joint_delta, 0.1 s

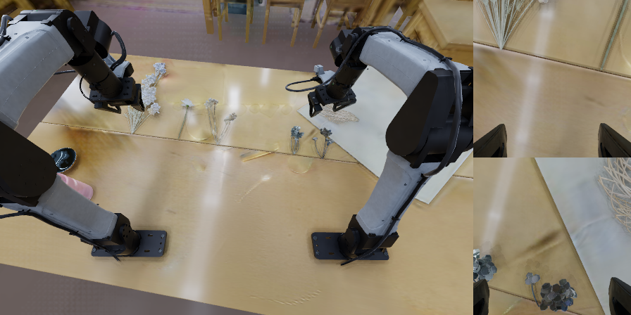R joints 4 118 103 -72 0 -12, 411 -283 113, 6 1 -100, 26 -96 1, 84. L joints 1 99 94 -76 -1 -4, 351 321 188, 16 2 -99, 10 -100 0, 65. Camera -32 2 617, 46 1 -89, 1 -100 -1

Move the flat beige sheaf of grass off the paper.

R452538564466488345509 L500500500500500500501
